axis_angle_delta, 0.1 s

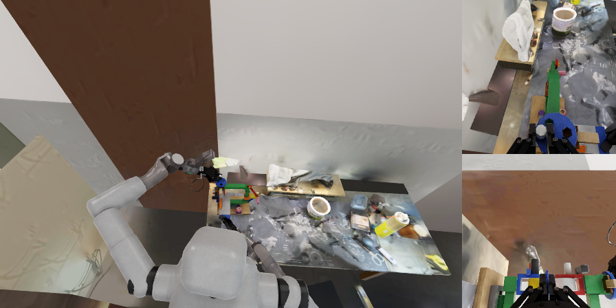R 361 27 123, 64 76 -1, 0 1 100, 2. L 511 49 291, 15 -80 -58, -98 -19 0, 13. Camera -102 -39 1193, 65 4 -76, 8 -100 2

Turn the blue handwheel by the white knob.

right position: 0.0 0.0 0.0; gripper: 0.0
left position: -0.1 0.7 0.0; rotation: -0.01 -0.60 0.80 0.1; gripper: 1.0
